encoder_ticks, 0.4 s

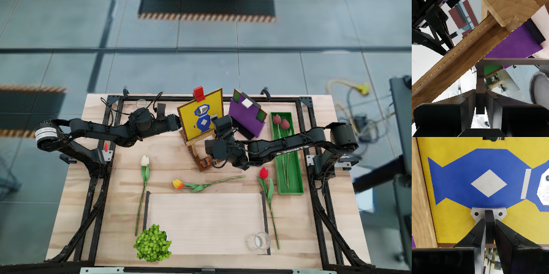R joints 5 102 67 3 66 -62, 130 -25 224, 89 41 -21, 18 11 98, 8. L joints 25 84 28 50 4 -60, 157 79 200, 35 -93 -7, 43 22 -87, 10. Camera -311 7 1040, 42 1 -91, 1 -100 0
2103,3211,2806,2077,2794,1337,8,2338,3006,2368,2612,2091,1368,10

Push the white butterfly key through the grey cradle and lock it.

2103,3212,2812,2064,2794,1363,0,2338,3006,2368,2612,2091,1368,0
